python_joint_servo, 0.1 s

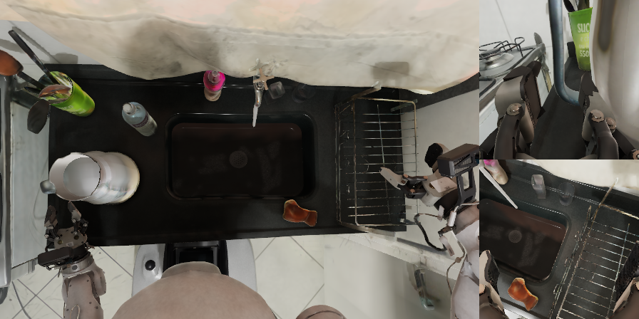R joints 24 26 12 -117 14 -18 62, 361 -447 533, 76 31 -57, 37 -93 -1, 121. L joints 132 -93 -103 -102 89 3 53, 243 362 258, 95 19 27, 24 -95 -18, 35. Camera 306 -8 1079, 8 -14 -99, -1 -99 14
right.servo_j([0.410, 0.456, 0.212, -2.042, 0.247, -0.314, 1.084])
right.gripper.move(0.121)
left.servo_j([2.305, -1.625, -1.805, -1.785, 1.554, 0.050, 0.933])
left.gripper.move(0.035)

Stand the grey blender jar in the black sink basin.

left.servo_j([2.294, -1.629, -1.799, -1.772, 1.559, 0.055, 0.942])
